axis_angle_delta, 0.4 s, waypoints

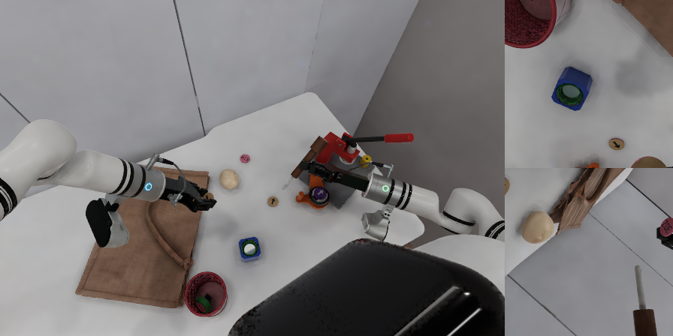R 346 -198 218, 76 65 -2, -44 52 73, 17. L 384 37 202, -6 -57 -82, 96 18 -20, 31. Camera 103 65 776, 45 -23 -86, -46 -89 0

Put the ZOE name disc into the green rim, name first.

right position: 0.0 0.0 0.0; gripper: 0.0
left position: -3.6 -1.8 -2.6; rotation: 0.30 -0.32 -0.90 23.5; gripper: 2.5
